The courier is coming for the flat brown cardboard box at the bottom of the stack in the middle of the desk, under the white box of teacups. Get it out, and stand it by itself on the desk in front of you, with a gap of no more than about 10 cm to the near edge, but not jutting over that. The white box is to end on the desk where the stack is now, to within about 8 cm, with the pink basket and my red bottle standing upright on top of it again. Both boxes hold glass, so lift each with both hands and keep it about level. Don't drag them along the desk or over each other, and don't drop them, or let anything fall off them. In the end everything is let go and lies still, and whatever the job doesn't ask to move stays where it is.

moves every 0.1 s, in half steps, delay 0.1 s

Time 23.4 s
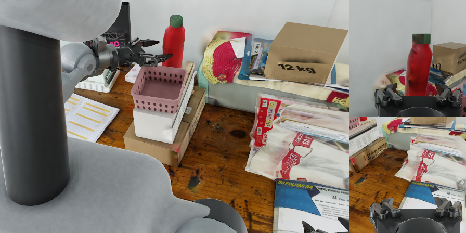C547 R589699354491561579599500511090e524677243 L498667486584520551552499415083e385673377

L531510520500500500490
L523508510
L511504507500500500460
L505500502500500500460
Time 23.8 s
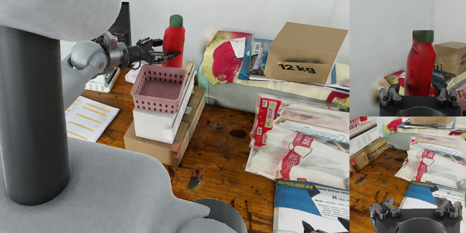C547 R589699354491561579599500511090e524677243 L503669490584519551552499415067e390672381

L502500499500500500460
L500500500500500500460
L500500500500500500460
L500500500500500500460
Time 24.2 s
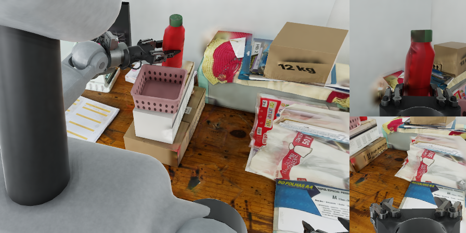C547 R589699354491561579599500511090e524677243 L504669490584519551552499414052e391672381

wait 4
R498498505501498497500 L500490500
R495496510503496497500 L500480500
R491496516502492495500e520474473 L501460502
R488494519502492495500e527464464 L499442503
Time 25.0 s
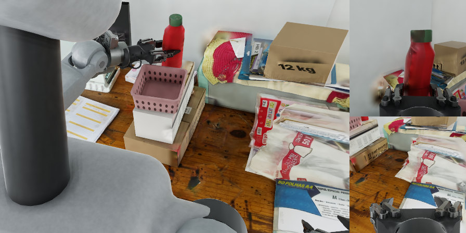C547 R589698355491560580599498513090e524676242 L504668490584521550552499414052e391671382

R479498517500484494500 L480444516
R475494524501478491500 L465460526
R471490530500472489495e561462481 L436482546502496499490
R468488534499470487495e575450478 L420490554502494499490
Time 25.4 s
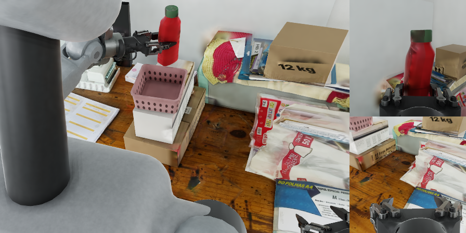C547 R585696360485559579597493524090e531671238 L499663493584521550552499414052e389669384

R463492531495464487490 L396502565503490497490
R462488536495460487492 L386516565503488497490
R462480542495456487486e617440515 L388554553501484497490
R462476547492452486490e631424525 L399580538499482498490
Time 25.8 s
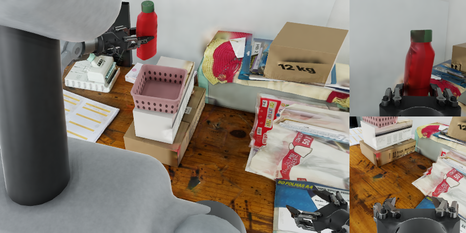C547 R577693366471562573587485547079e547663238 L479666505580520557558500418052e382667383

R461478545488452485485 L427610515497486499490
R463472548489454487490 L446618503500488500490
R467464553491458488487e624402568 L464626496500490500490
R469460554489462489492e620384574 L479630491499494498490
